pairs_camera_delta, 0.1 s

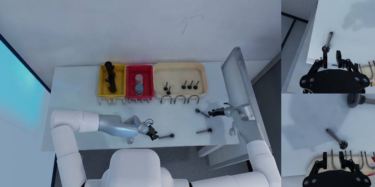R 440 114 1257, -33 8 94, -88 33 -33, 26. L 89 241 1197, 52 36 77, -32 -76 57, 19. Camera 1262, 0 -43 -90

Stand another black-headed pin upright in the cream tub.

R: position x=+5 y=+8 z=-2 rotation rx=+0.0 ry=+1.7 rz=-4.6 grip=+1 | L: position x=+0 y=+3 z=+1 rotation rx=+3.5 ry=-0.2 rz=+4.1 grip=+1
